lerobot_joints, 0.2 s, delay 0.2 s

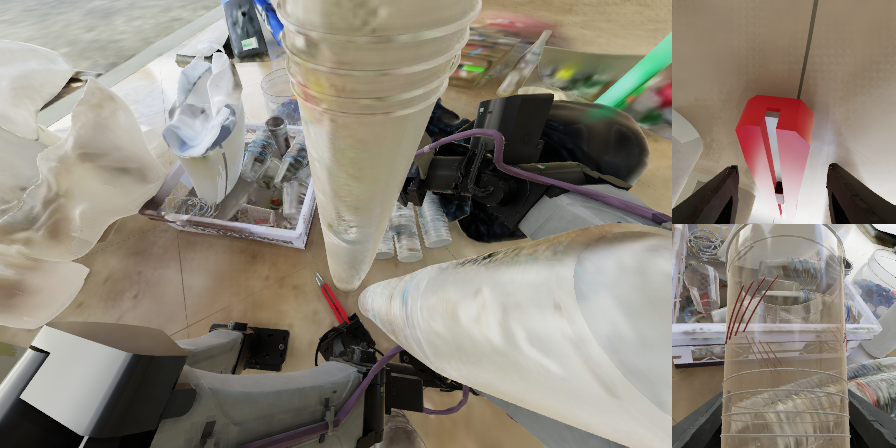R joints 6 76 58 -19 -50 -48, 334 -63 269, 42 82 -38, 90 -33 28, 56. L joints -94 98 47 -47 -25 45, 55 -1 26, 43 9 -90, -58 79 -19, 45. Camera 56 -3 557, 47 7 -88, 7 -100 -4
{"right_j1.pos": 6.1, "right_j2.pos": 75.9, "right_j3.pos": 58.0, "right_j4.pos": -19.4, "right_j5.pos": -50.5, "right_j6.pos": -48.1, "right_grip.pos": 63, "left_j1.pos": -93.9, "left_j2.pos": 97.5, "left_j3.pos": 47.0, "left_j4.pos": -47.0, "left_j5.pos": -24.7, "left_j6.pos": 45.4, "left_grip.pos": 50}

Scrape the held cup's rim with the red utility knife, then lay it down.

{"right_j1.pos": 6.1, "right_j2.pos": 75.9, "right_j3.pos": 58.0, "right_j4.pos": -19.4, "right_j5.pos": -50.5, "right_j6.pos": -48.1, "right_grip.pos": 61, "left_j1.pos": -93.5, "left_j2.pos": 98.8, "left_j3.pos": 46.8, "left_j4.pos": -45.5, "left_j5.pos": -25.4, "left_j6.pos": 46.0, "left_grip.pos": 49}
